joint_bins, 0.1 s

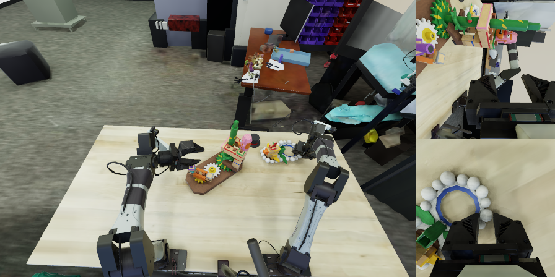R joints -21 139 124 -53 2 4, 528 -458 21, 33 -16 -93, -44 -90 0, 28. L joints 8 78 68 -40 70 -41, 330 118 284, 36 -90 -25, 8 -24 97, 57. Camera -58 76 865, 63 1 -78, 4 -100 2

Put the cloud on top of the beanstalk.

128 124 120 131 130 133 0 128 128 128 128 128 128 158
